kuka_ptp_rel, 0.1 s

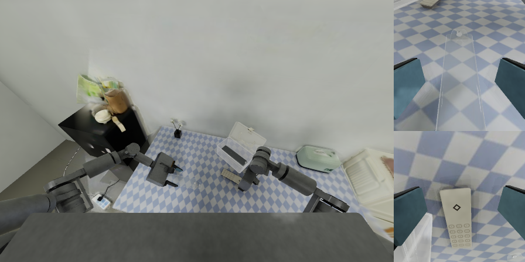R joints 128 -84 31 83 36 -98 4, 364 -257 45, 0 0 -100, -80 60 0, 81. L joints -118 -80 146 -65 -80 57 80, 388 109 49, -16 -75 -64, -98 21 0, 80. Torso joints 12. Base. Camera 71 -3 764, 68 0 -73, 0 -100 -1

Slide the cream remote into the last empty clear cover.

R: PTP_REL {A1 -0.31, A2 -0.03, A3 -0.28, A4 -0.84, A5 -0.25, A6 0.94, A7 -0.25}
R: GRIP(82.0)
L: PTP_REL {A1 0.15, A2 -0.79, A3 -0.40, A4 1.83, A5 -0.15, A6 -0.12, A7 1.46}
L: GRIP(81.5)
